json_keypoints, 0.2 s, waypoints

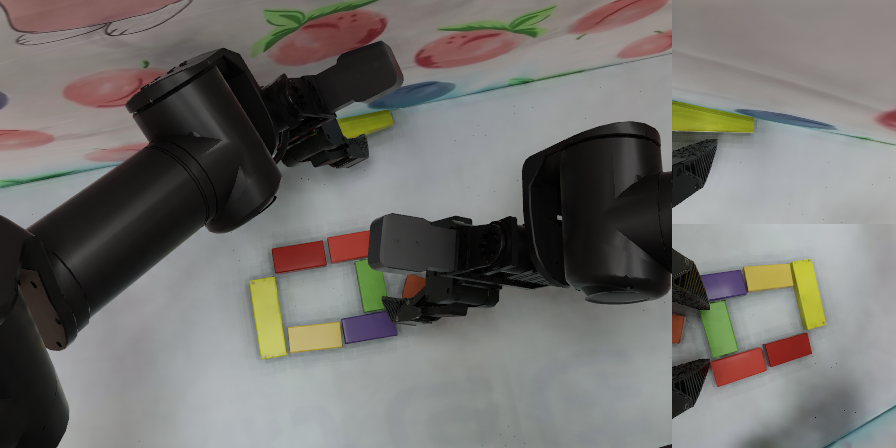R 291 -41 52, 13 43 -89, 96 -29 0, 47. L 480 -34 49, 22 -42 -88, -97 -22 -13, 45. Camera 177 45 1011, 19 -4 -98, -20 -98 0
{"right": {"points": [275.3, -92.8, 159.4, 259.0, -31.7, 52.0, 323.2, -50.9, 52.3]}, "left": {"points": [454.2, 16.7, 154.4, 448.8, -41.1, 44.4, 511.8, -26.8, 53.1]}}

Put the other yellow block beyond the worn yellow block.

{"right": {"points": [275.5, -93.0, 159.2, 258.5, -31.7, 51.9, 323.9, -51.3, 52.1]}, "left": {"points": [455.1, 14.1, 155.1, 450.5, -43.5, 45.2, 512.4, -29.8, 54.1]}}
